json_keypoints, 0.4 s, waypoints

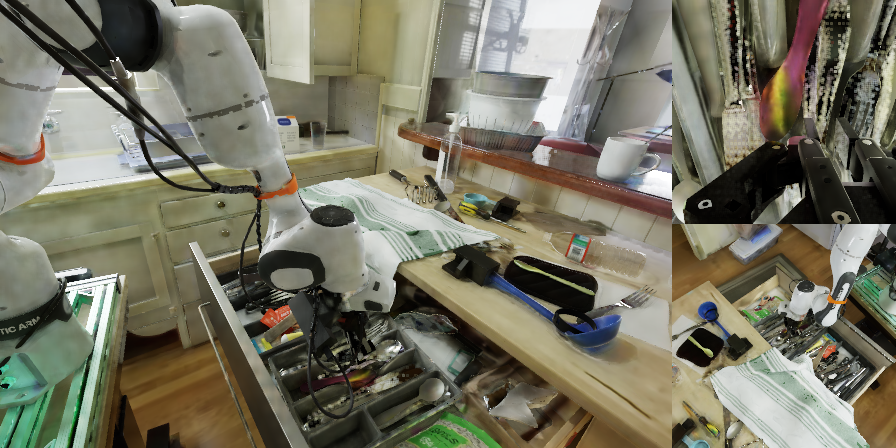R 548 -180 -141, 21 -1 -98, 2 100 -1, 20. Camera 273 -598 417, 40 80 -45, 90 -43 4
{"arm": {"points": [523.0, -178.8, -23.7, 547.7, -200.3, -140.9, 548.3, -160.2, -141.3]}}

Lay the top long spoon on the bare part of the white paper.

{"arm": {"points": [524.8, -180.7, -38.1, 551.3, -201.7, -154.9, 551.9, -162.2, -155.2]}}
